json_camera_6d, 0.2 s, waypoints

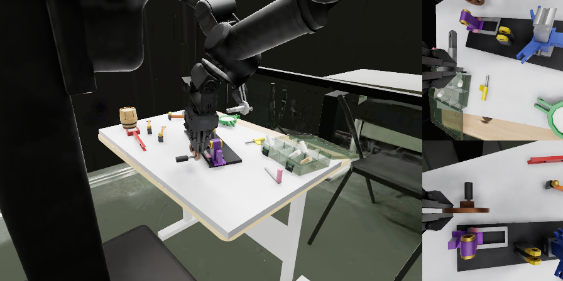R -34 17 765, -8 79 60, 94 -13 30, 8. L 102 -144 914, 21 97 9, 81 -22 55, 8. Camera 402, 0 -92 -40
{"right": {"position": [-0.034, 0.017, 0.765], "rotation": [-0.319, -0.596, 0.737, 0.944, -0.131, 0.303], "gripper": 0.008}, "left": {"position": [0.102, -0.144, 0.914], "rotation": [-0.552, 0.048, 0.833, 0.806, -0.225, 0.547], "gripper": 0.008}}

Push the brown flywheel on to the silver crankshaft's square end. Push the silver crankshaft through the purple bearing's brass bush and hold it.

{"right": {"position": [-0.034, 0.018, 0.765], "rotation": [-0.319, -0.596, 0.737, 0.944, -0.131, 0.303], "gripper": 0.000}, "left": {"position": [0.107, -0.122, 0.899], "rotation": [-0.505, 0.068, 0.861, 0.839, -0.196, 0.508], "gripper": 0.000}}
